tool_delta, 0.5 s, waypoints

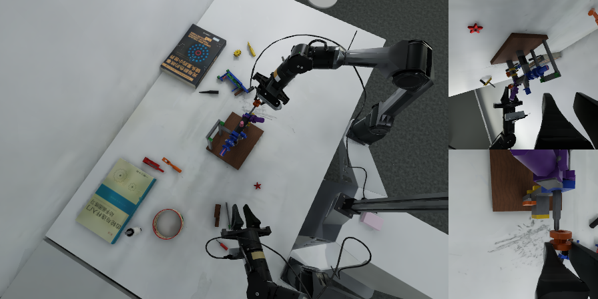R 127 747 384, -37 93 -7, -79 -27 55, 23. L 47 698 1, -19 47 86, -94 -35 -2, 29. Camera 876, 0 97 26, 100 0 0

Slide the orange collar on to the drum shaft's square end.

R499497502501501500489 L500500500500500500499
